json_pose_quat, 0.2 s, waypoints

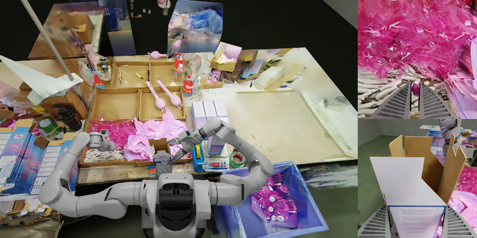R 268 51 278, -24 78 -58, 96 29 0, 105. L 395 443 64, 30 2 -95, 9 -100 0, 15. Camera -173 9 1280, 56 -2 -82, 0 -100 3
{"right": {"position": [0.268, 0.051, 0.278], "rotation": [0.368, -0.528, -0.715, -0.273], "gripper": 0.105}, "left": {"position": [0.395, 0.443, 0.064], "rotation": [0.005, -0.988, -0.045, -0.150], "gripper": 0.015}}

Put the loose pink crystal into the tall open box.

{"right": {"rotation": [0.370, -0.527, -0.714, -0.273], "gripper": 0.098}, "left": {"position": [0.415, 0.413, 0.084], "rotation": [-0.030, -0.982, -0.027, -0.183], "gripper": 0.000}}
